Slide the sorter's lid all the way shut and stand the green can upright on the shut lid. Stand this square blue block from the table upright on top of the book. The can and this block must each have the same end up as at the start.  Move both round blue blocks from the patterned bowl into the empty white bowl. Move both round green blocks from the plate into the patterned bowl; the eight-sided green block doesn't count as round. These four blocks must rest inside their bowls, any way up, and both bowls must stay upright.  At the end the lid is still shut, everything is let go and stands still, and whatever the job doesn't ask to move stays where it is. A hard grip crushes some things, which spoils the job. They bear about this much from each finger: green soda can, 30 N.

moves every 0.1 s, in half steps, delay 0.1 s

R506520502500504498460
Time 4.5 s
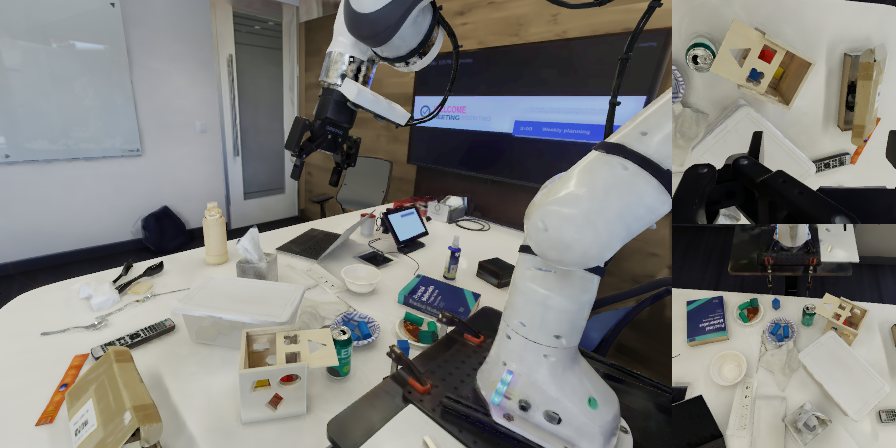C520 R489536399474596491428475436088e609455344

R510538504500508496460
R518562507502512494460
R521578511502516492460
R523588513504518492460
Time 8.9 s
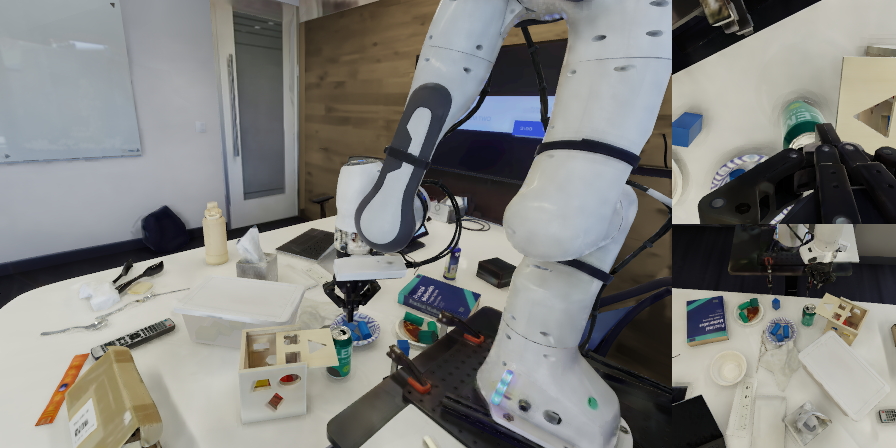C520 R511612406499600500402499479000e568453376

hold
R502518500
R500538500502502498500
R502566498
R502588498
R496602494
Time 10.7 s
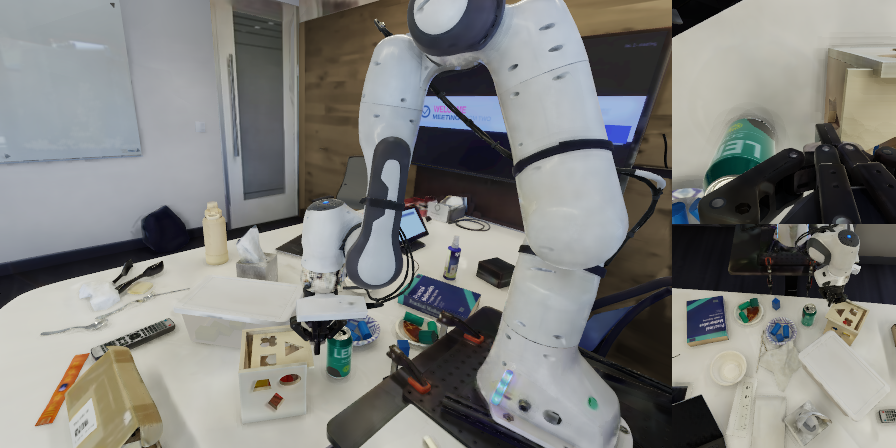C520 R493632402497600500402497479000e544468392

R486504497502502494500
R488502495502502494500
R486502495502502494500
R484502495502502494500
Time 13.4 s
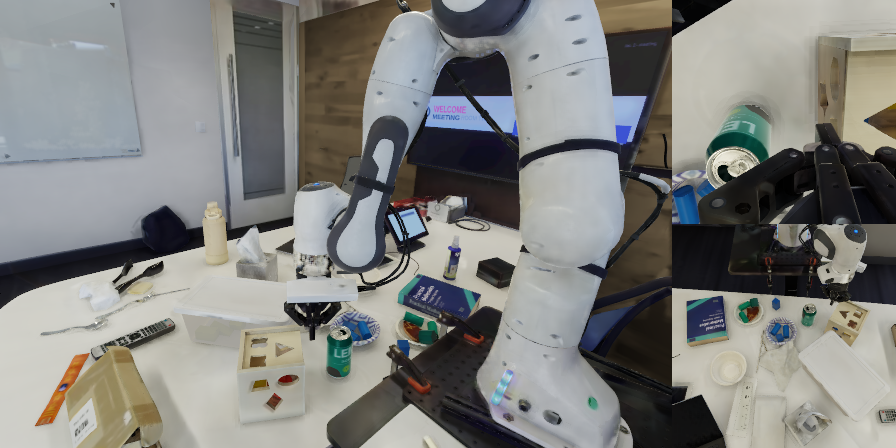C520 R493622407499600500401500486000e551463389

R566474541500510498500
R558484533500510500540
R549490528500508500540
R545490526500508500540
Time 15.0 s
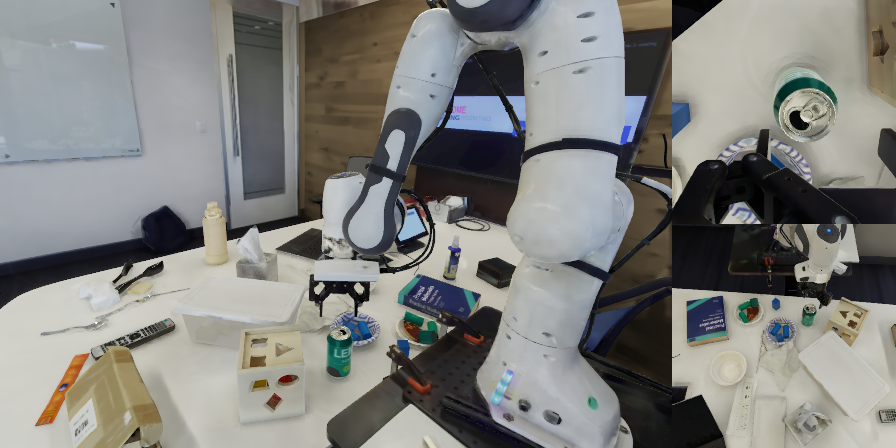C520 R505621420501600500400501496079e558460392

R514490501
R508492500
R502494498
R500496496
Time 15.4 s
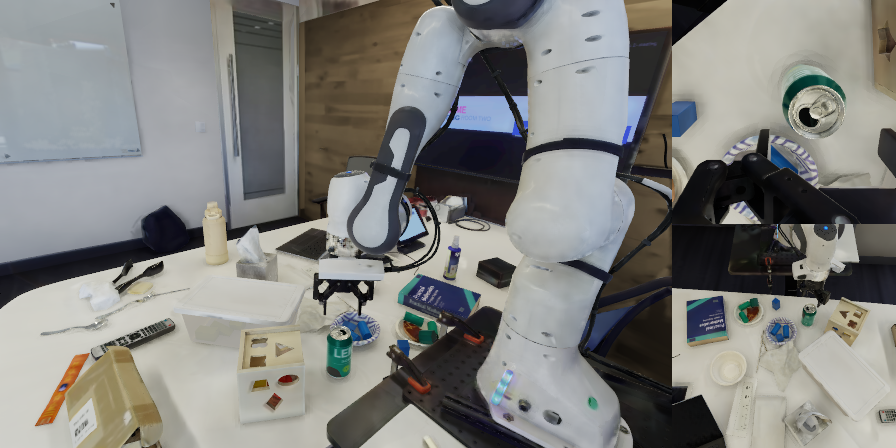C520 R508620421501600501400501496079e560459391

R498500496
R496502498
R496502500
R498502502
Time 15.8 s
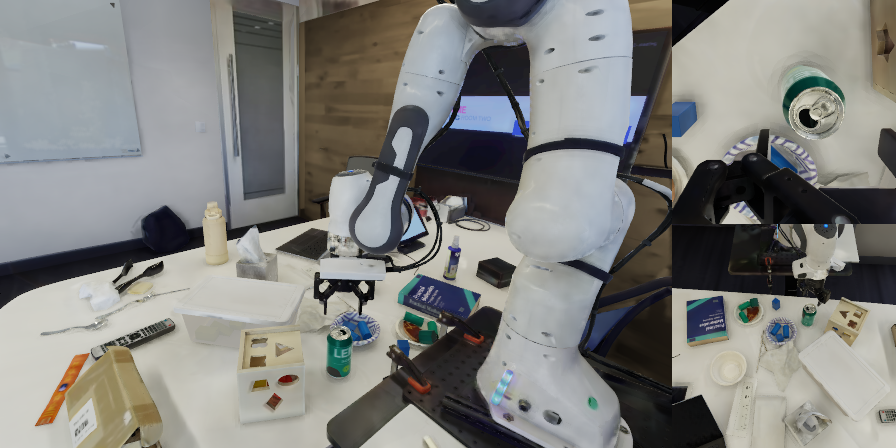C520 R508620420500600501400500496079e560459390

R498502502
R498502502
R498502502
R498502502
R498502502
R496524500
R496546500
R496572500500504500500
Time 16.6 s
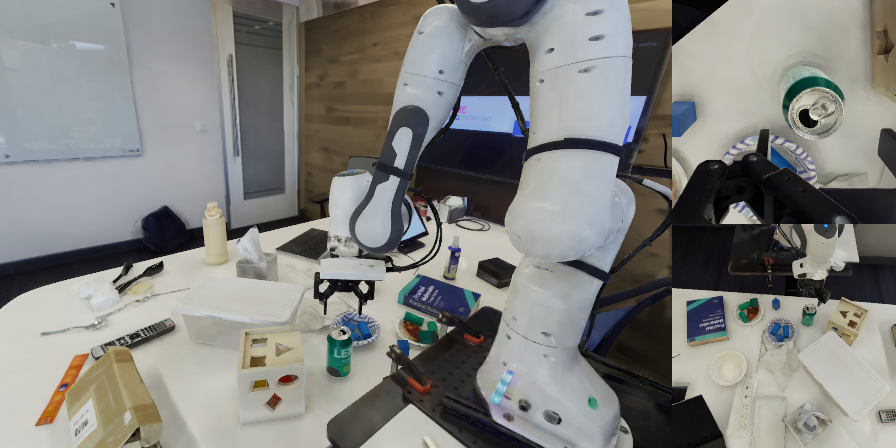C520 R508620420500600501400500495079e560460391

R494588500
R492582500500506498500
R490576502
R490566504
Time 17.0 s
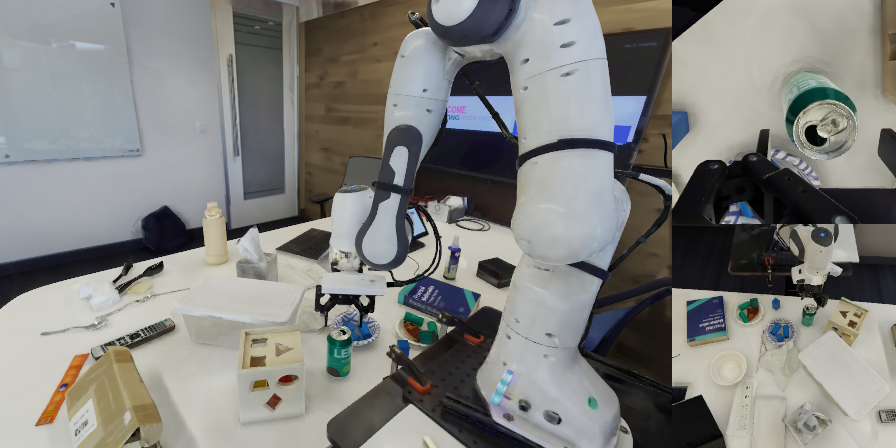C520 R508629419499600500400499496079e553465396

R490556506
R492548508
R492542508
R494530508
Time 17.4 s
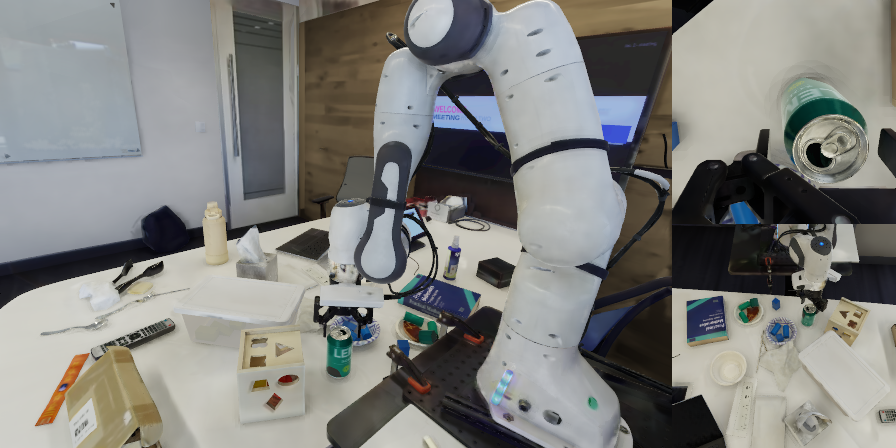C520 R508637419499600500400499496079e546470399

R494528508
R496526506
R496528506
R496530506
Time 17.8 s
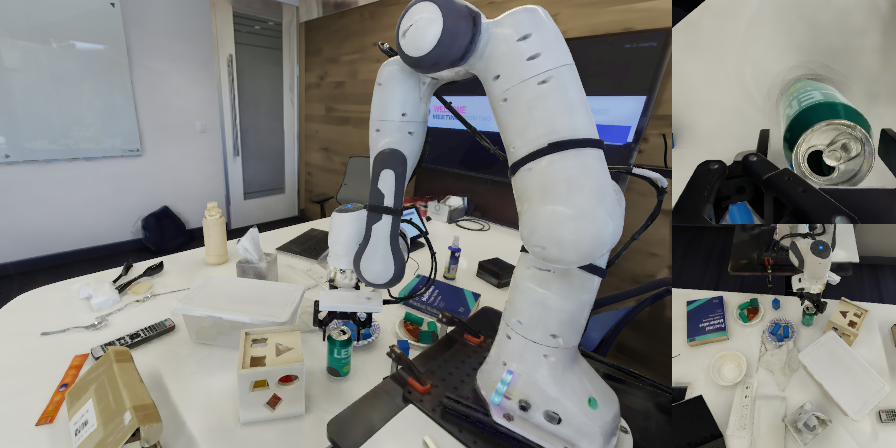C520 R508639419499600500400499496079e544472400

R496526506
R496520506
R496514506
R496510508
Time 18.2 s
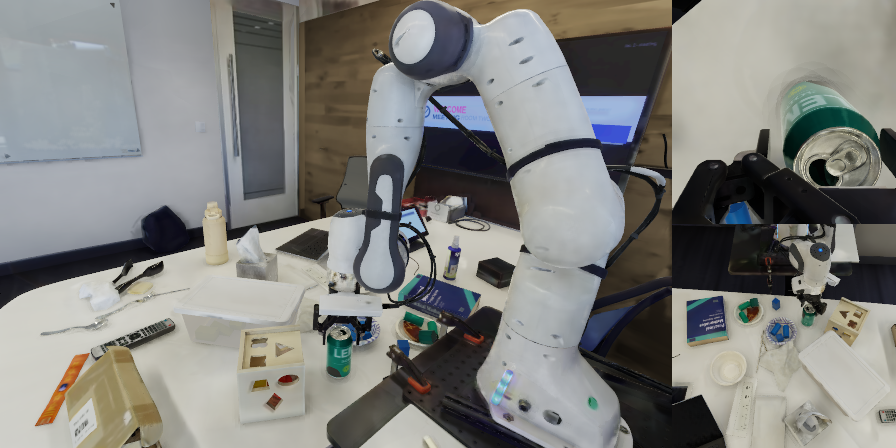C520 R508641419499600500400499496079e542474401

R496508508
R496508506
R498506502
R498504500
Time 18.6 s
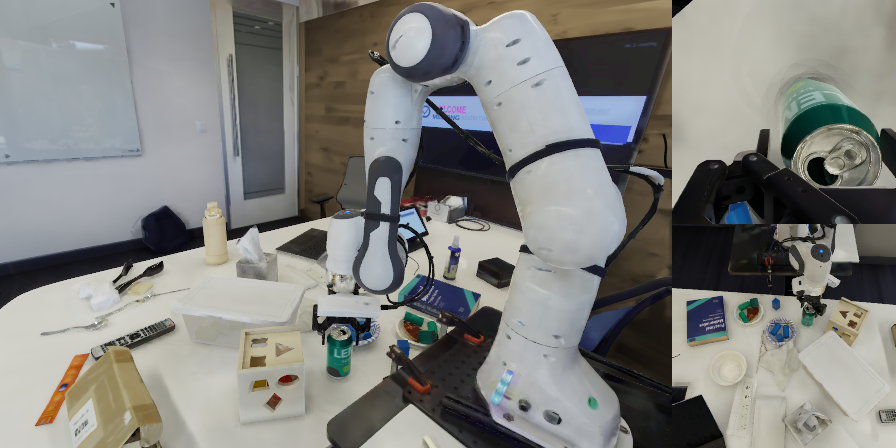C520 R507642420500600501400500497079e540475401

hold
hold
hold
hold
R502498500498500500486
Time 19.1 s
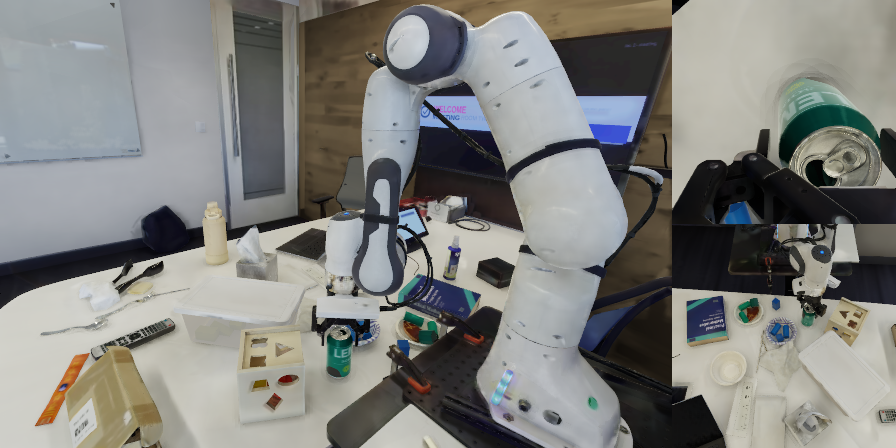C520 R507643420500600501400500498079e540476400

R502498500498500500486
R502498500498500500489
hold
hold
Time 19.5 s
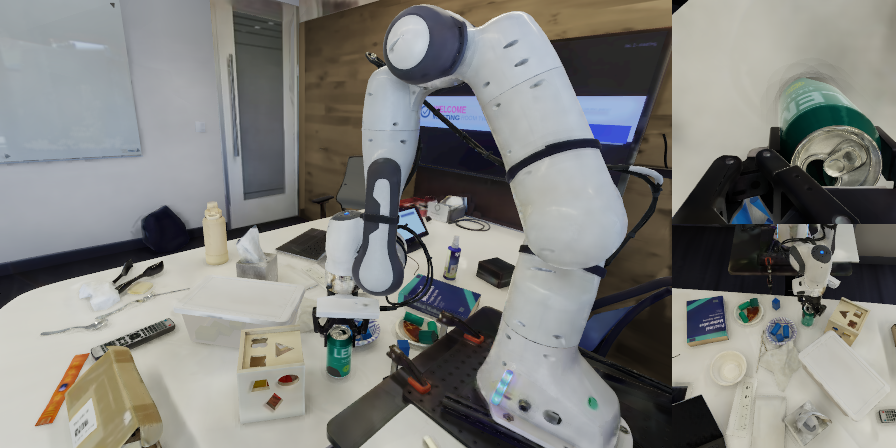C520 R507643420500600501400500498065e540476401

hold
hold
hold
hold
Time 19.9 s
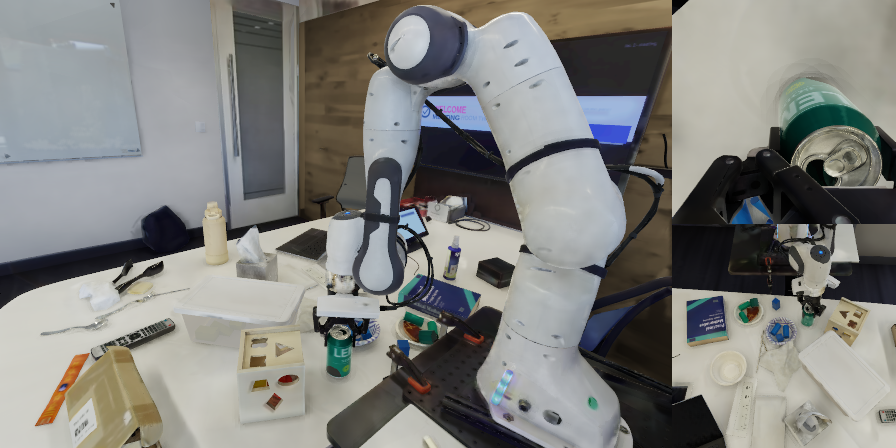C520 R507643420500600501400500499065e541476401

hold
R502484498
R502470500
R504448502
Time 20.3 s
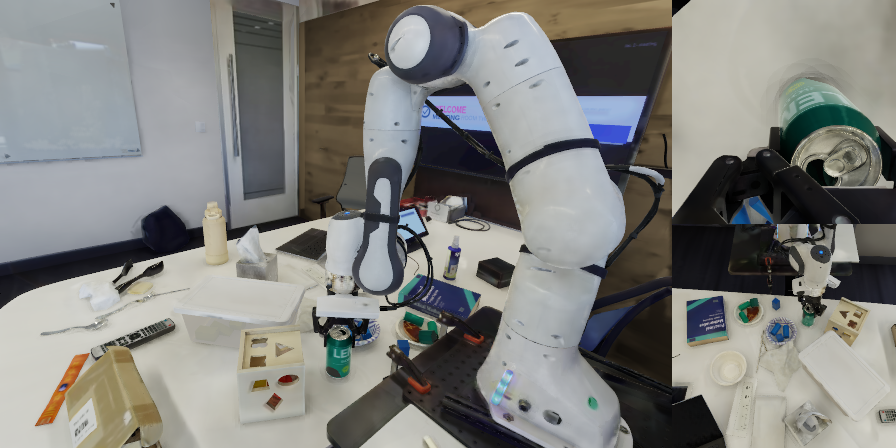C520 R507642420500600500400500498065e542475401

R506430504
R508426502
R514430497
R516450495
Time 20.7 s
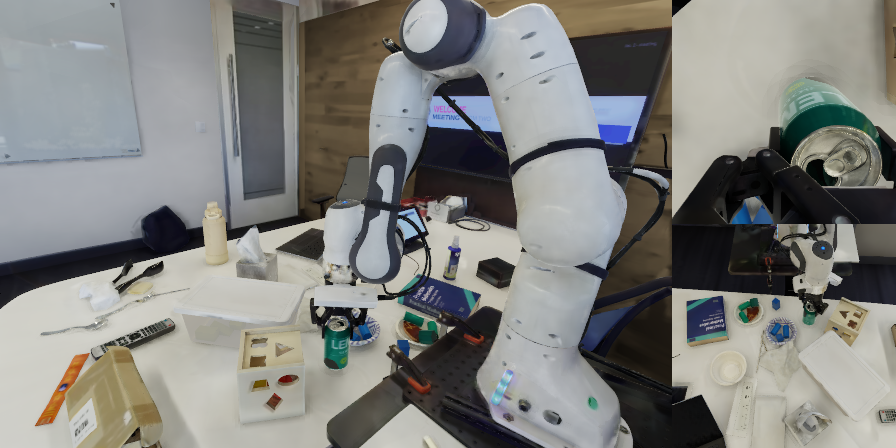C520 R505635421500600500400500497065e547470400

R516468491
R516482491
R514490491
R512494491
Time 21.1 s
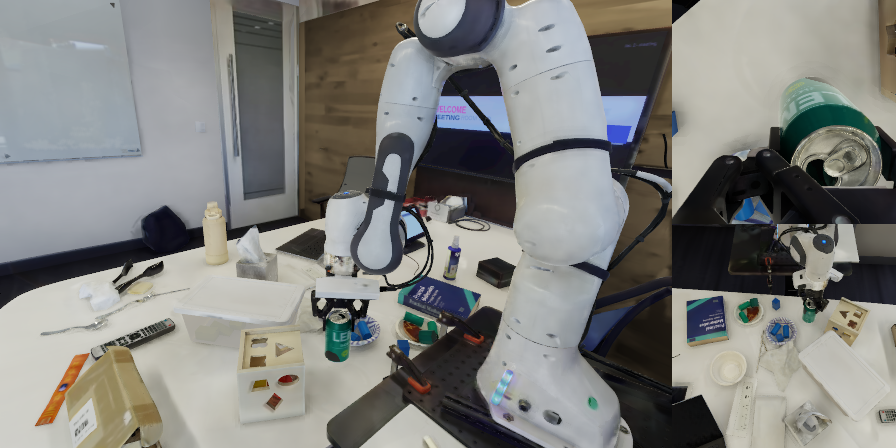C520 R506631421500600501400500497065e550467398

R510492494
R508492496
R504492496
R502494498
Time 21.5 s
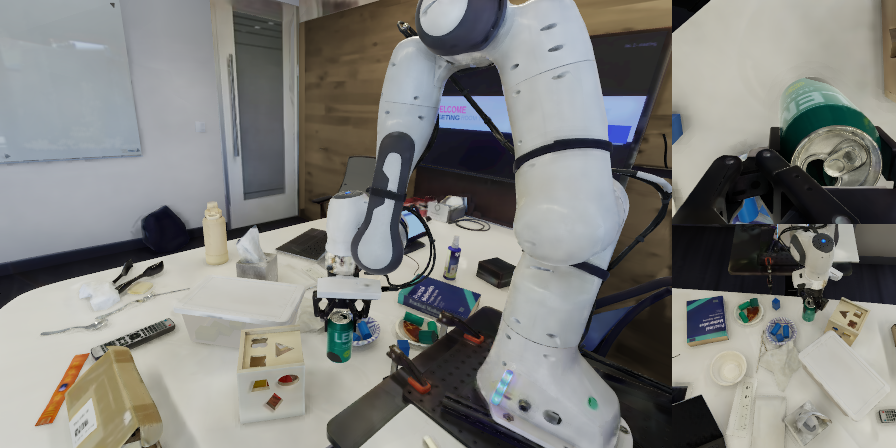C520 R507631420500600500400500497065e551467398

hold
hold
hold
hold
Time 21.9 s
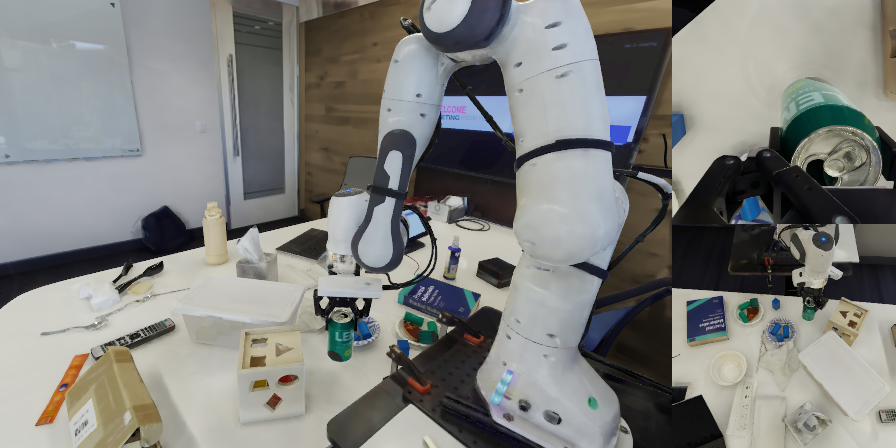C520 R507630420500600500400500498065e552465397

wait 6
R498484500
R498464500
R494438500
R494416500
R488404497
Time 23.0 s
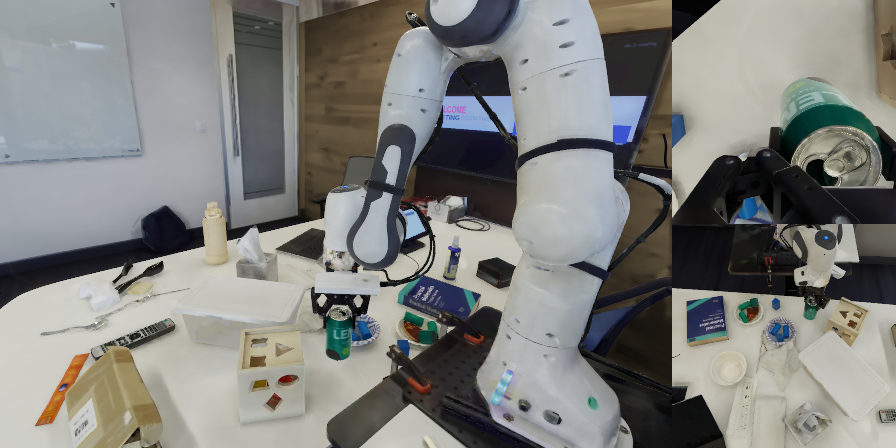C520 R506627419501600499400501498065e554464394

R484402491
R473410483
R465418478
R457432474
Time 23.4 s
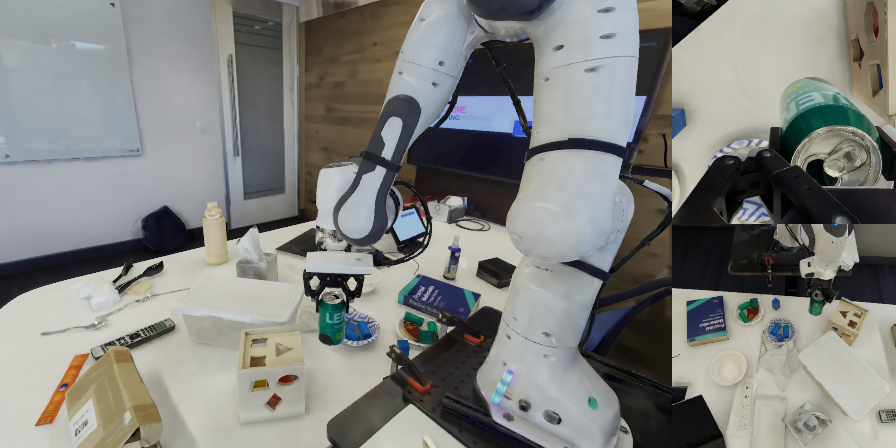C520 R500613416500600499400500498065e561457385

R449440474
R437450475
R427456473
R419464472
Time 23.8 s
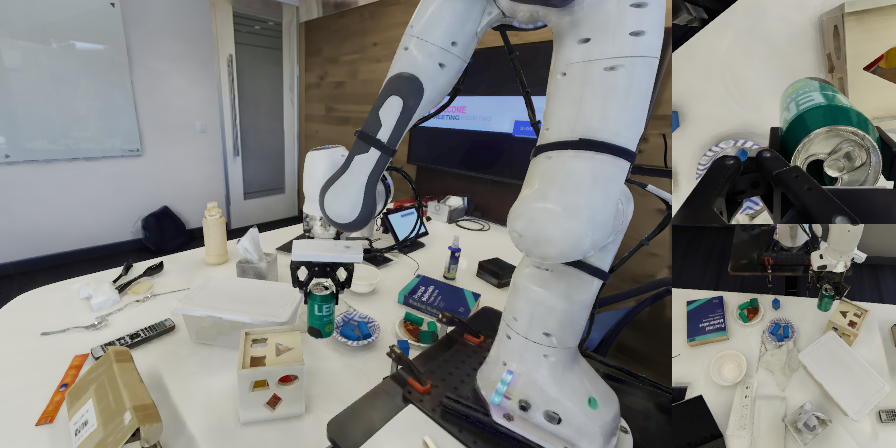C520 R492605411500600500400500495065e564455379

R415470470
R412478468502506500500
R410488468500506500500
R415504470500506500500
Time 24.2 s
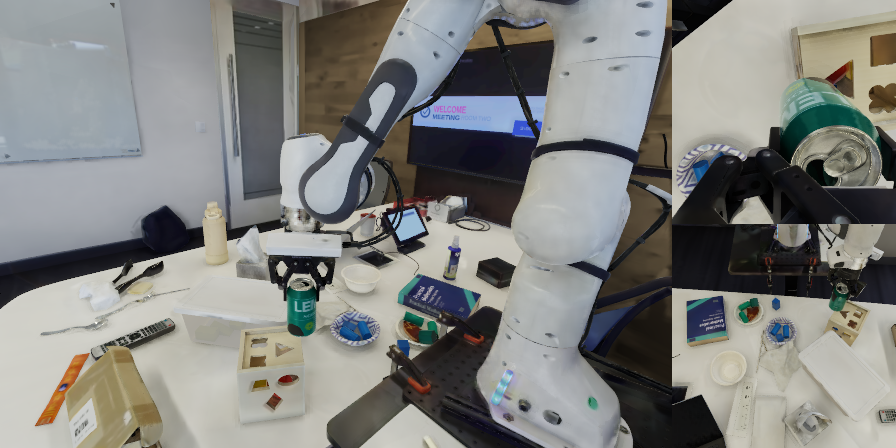C520 R483601405500600500400500495065e562455377

R423516477
R433524487502506498500
R450534498502506498500
R462538506
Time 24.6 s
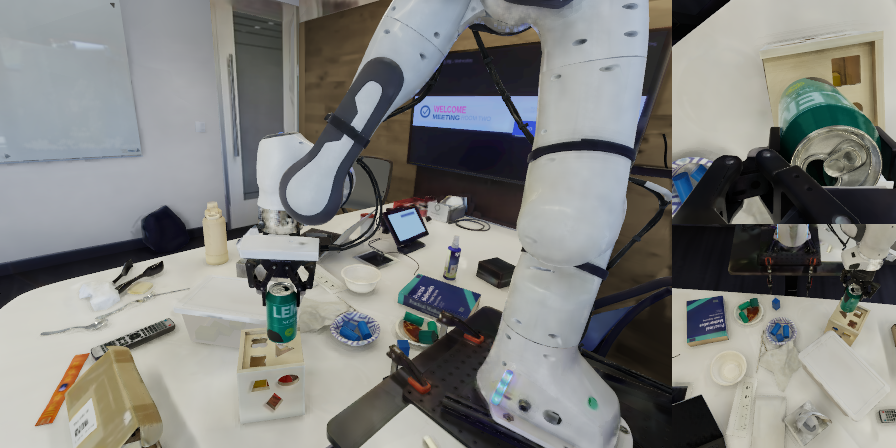C520 R474601399499600500400499495065e558456379

R473538513
R477534517
R477530519
R477528519504504502500
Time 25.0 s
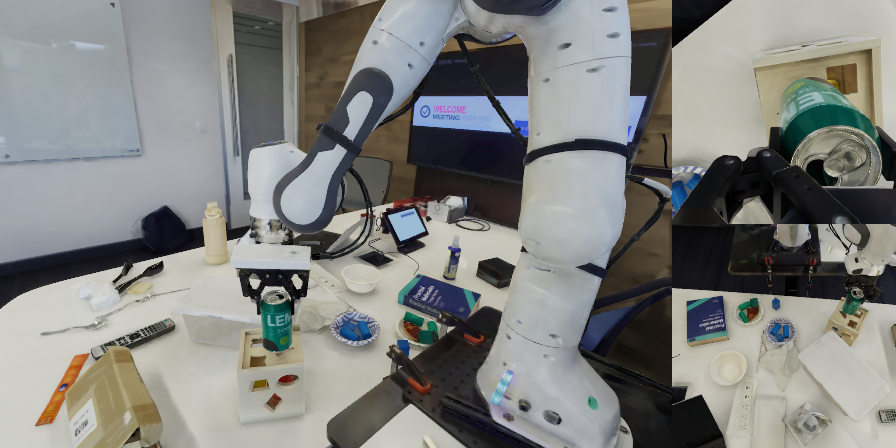C520 R472605398501600499400501496065e554459382

R477528519504504504500
R479530519504504504500
R479524519504504504500
R479520519504504506500
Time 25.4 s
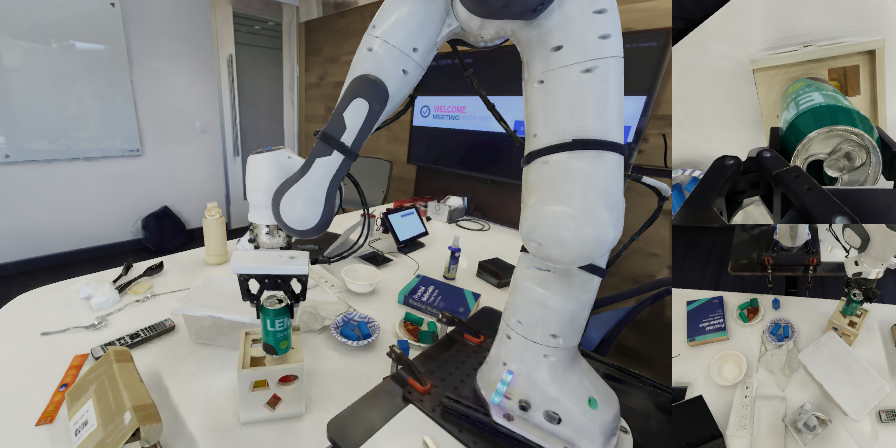C520 R472608398502600499400502495065e552460383

R479514519504504506500
R479510519504504506500
R481510519506504506500
R481510519506504506500
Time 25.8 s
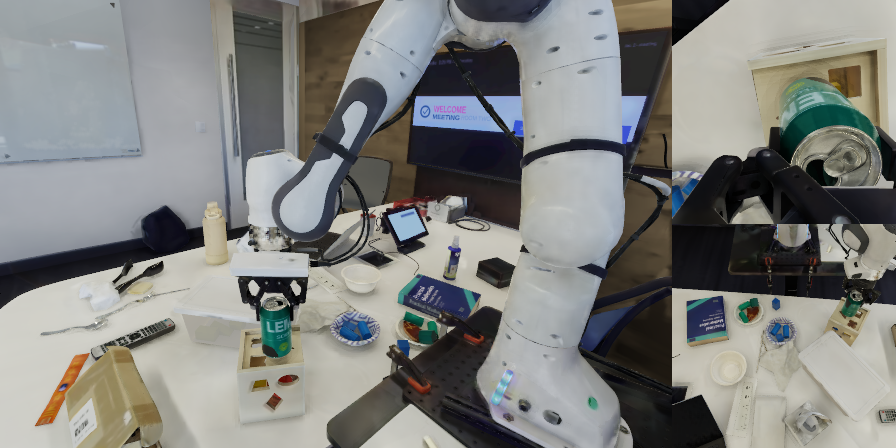C520 R471609398502600499400502496065e551461384

R485510515504504504500
R488508509
R492504504
R496500502
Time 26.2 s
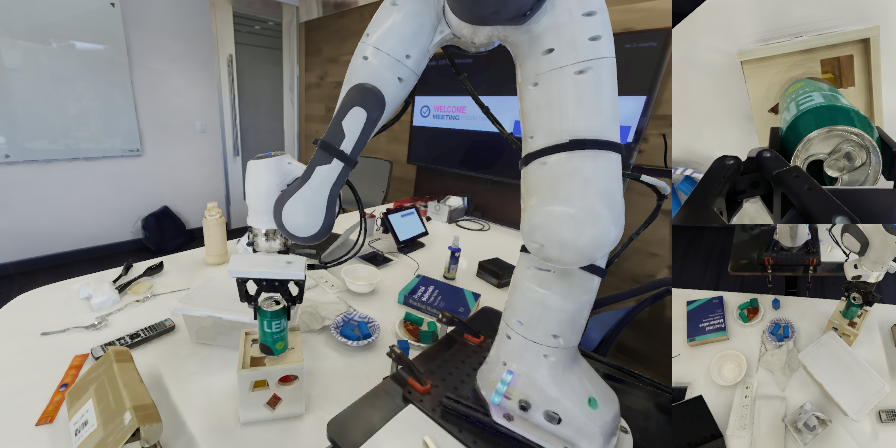C520 R469610400500600501400500497065e550462385

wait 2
R502498498
R504498500
R504498500
R504498500
R504498500
R504498500
R504498500
R504498500500500500511
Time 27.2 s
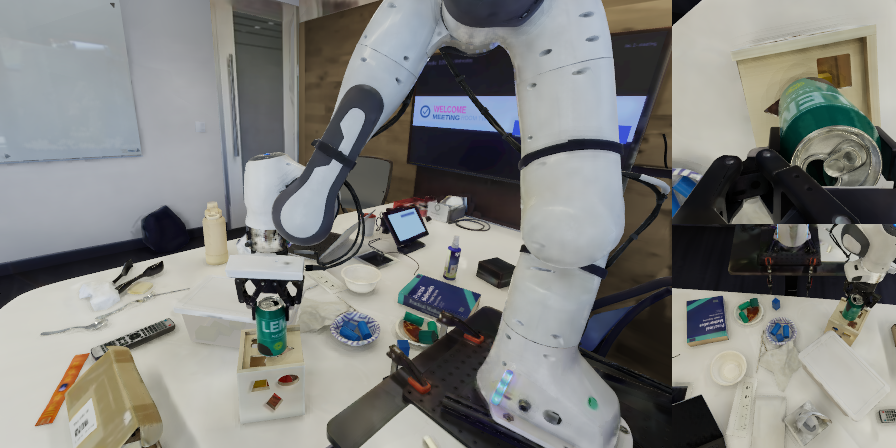C520 R469610400500600501400500498065e549462385

R504498500500500500511
R504498500500500500508
R504498500
R504498500
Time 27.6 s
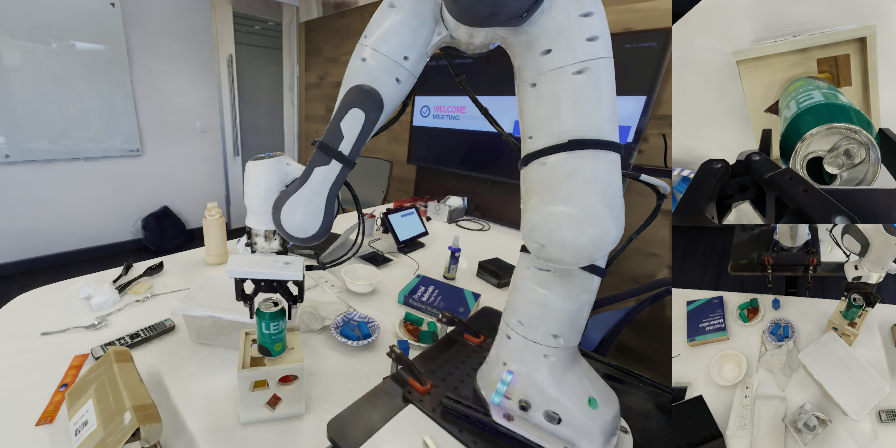C520 R469610400500600501400500498076e550462385

R504498500
R504498500
R504498500
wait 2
R500478500
R500458500
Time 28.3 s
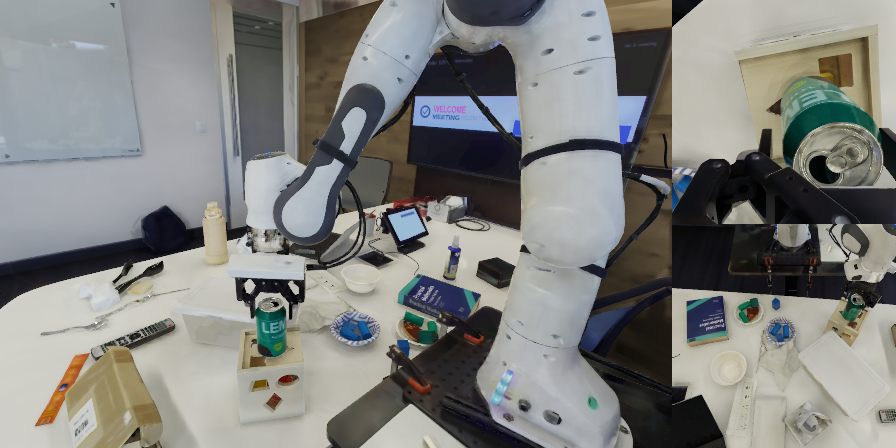C520 R469610400500600501400500497076e551461384

R500432500
R504412496
R524408497498490496500
R542412500498482496500
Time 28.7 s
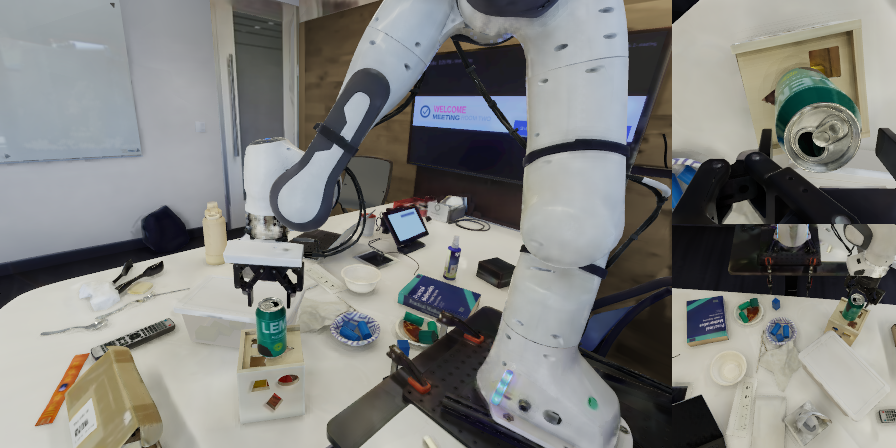C520 R468600401498600502400498498076e556458380

R568444509496476496500
R587474518496474496500
R595504524496474496460
R593524528496474496460
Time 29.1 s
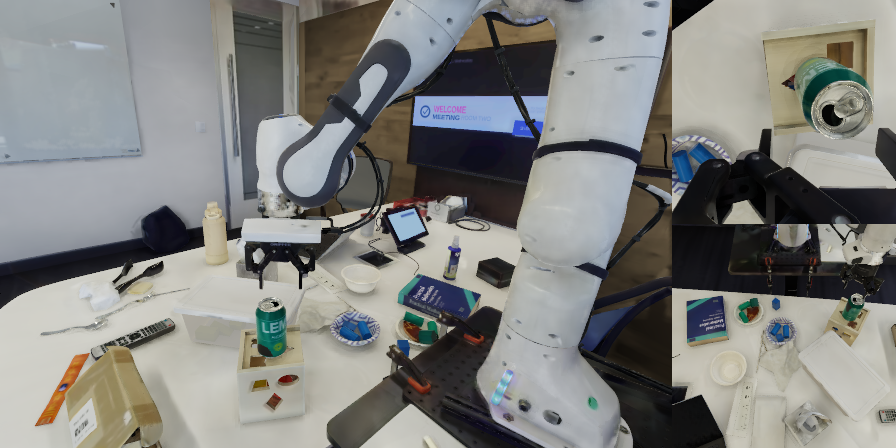C520 R476593403499600502401499489075e563454375

R584536532496474498462
R574542537498472502473
R568546541498472502483
R562550545498472502493
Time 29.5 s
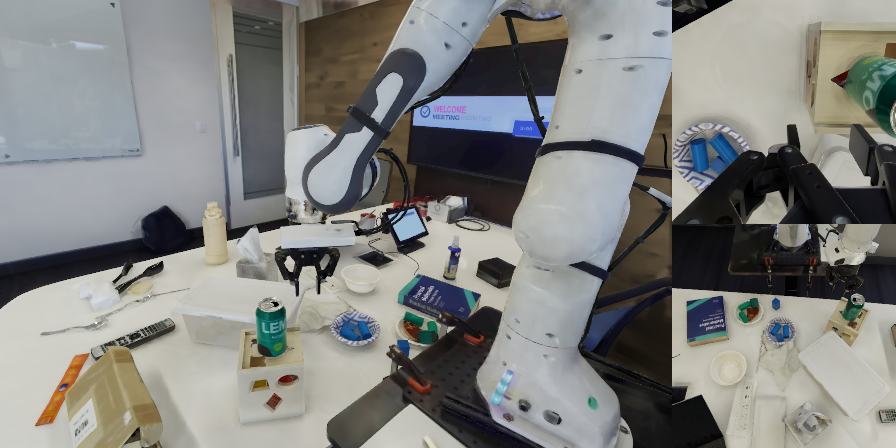C520 R490599409501600502403501476035e567453374

R558552549498472502500
R552556554498472502500
R549562556498472502500
R545568558498472500500
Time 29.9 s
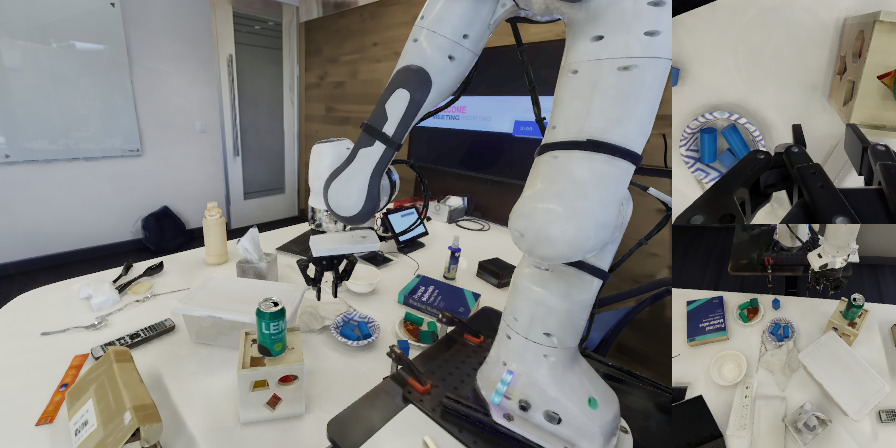C520 R499604415500600502406501467035e567453377

R541570560498472500500
R539572562498470500500
R535574565496470502500
R531574567496470502500
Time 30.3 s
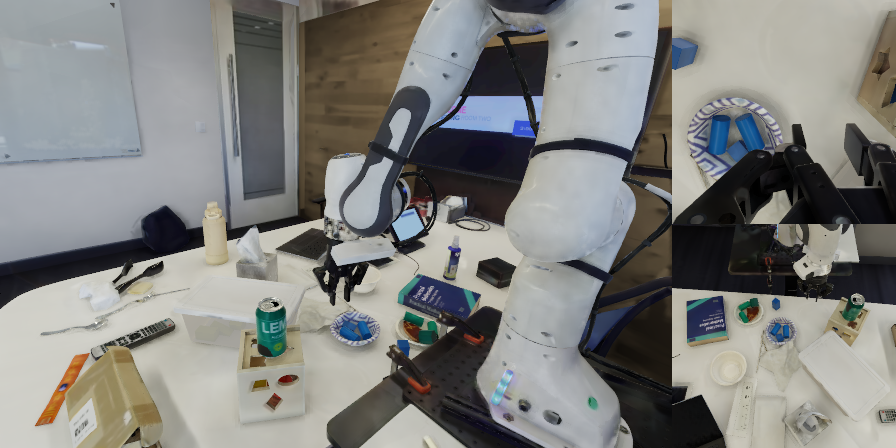C520 R508613424500600502411501454035e564456386

R527574571496472502500
R521576575498472500500
R516576581498472500500
R512576580498472500500
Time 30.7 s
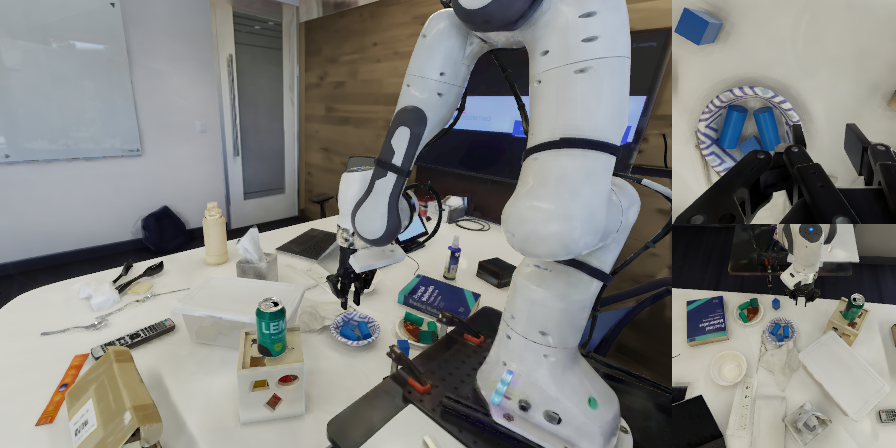C520 R513620432500600501416501445035e562460394

R503562564498478502500
R499558558498480502500
R496552552498480502500
R496546550498482500500
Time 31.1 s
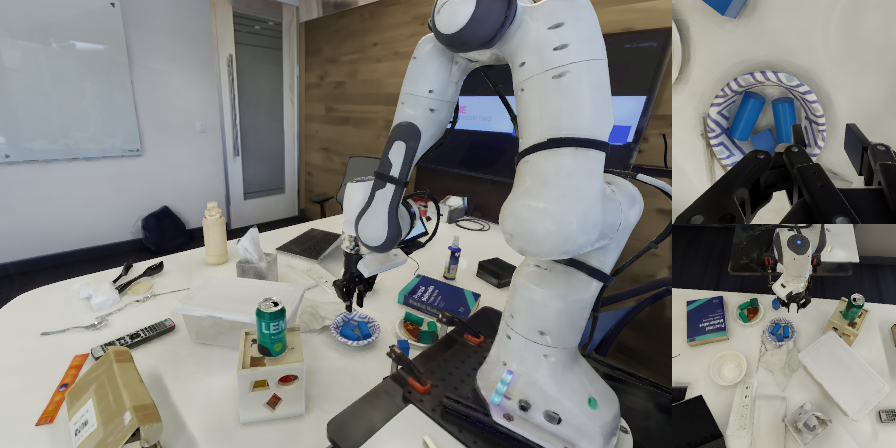C520 R516627440500600501421501438035e560465403

R496542548500484502500
R494536540500486502500
R494534534500488502500
R493532530498488502500
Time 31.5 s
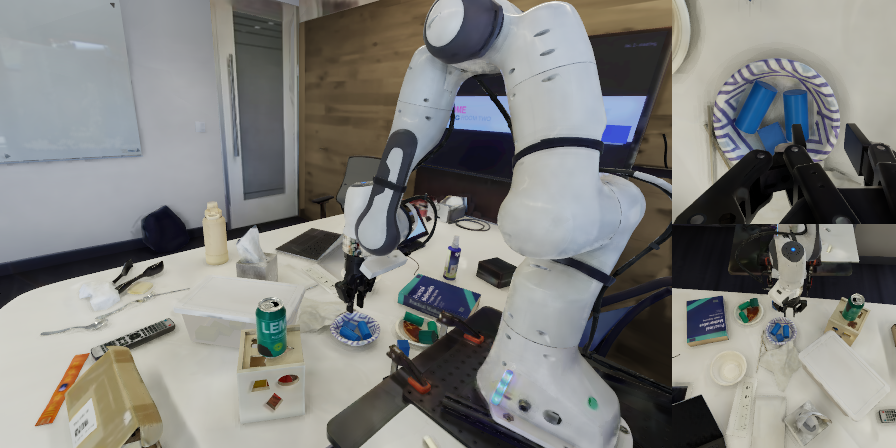C520 R517631444500600501425501434035e559468407

R493530532498490500500
R493530532498490502500
R493530532500490502500
R493528528500490500500
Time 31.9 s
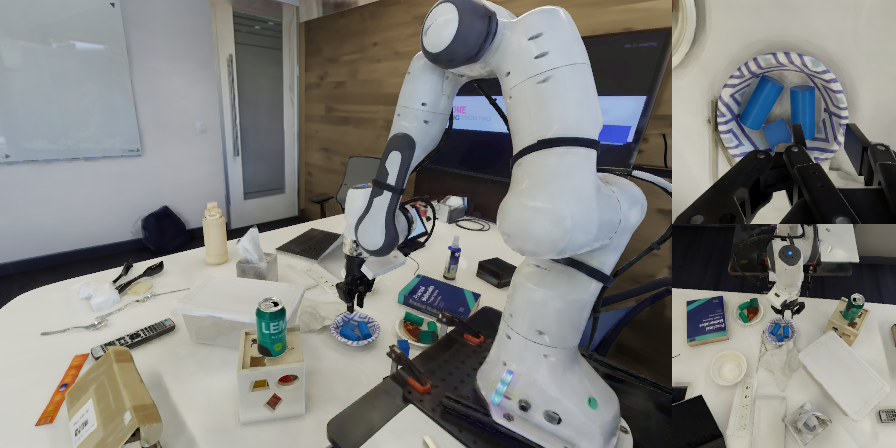C520 R517633447500600501427500432035e559470409

R491526522500490500500
R491522518498492502500
R491520516498494502500
R493518514498494502500
